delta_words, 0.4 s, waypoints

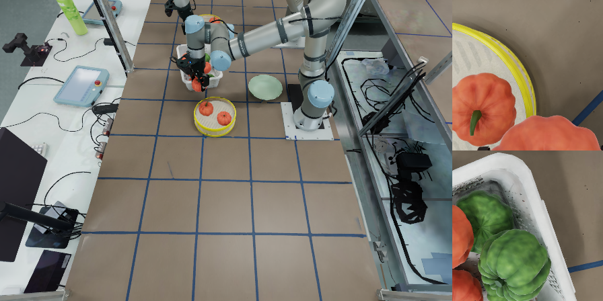R -172 823 1227, 15 98 14, 14 -16 98, 89. L -113 856 844, -3 99 -10, -68 5 73, 72. Camera 1017, 3 87 49, 100 -3 0

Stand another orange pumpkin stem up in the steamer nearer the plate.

R left 39 up 8 near 106 tipnear 1 ccw 16 tipright 6 open 1 L right 49 down 19 near 131 tipnear 7 ccw 17 tipleft 1 close 26
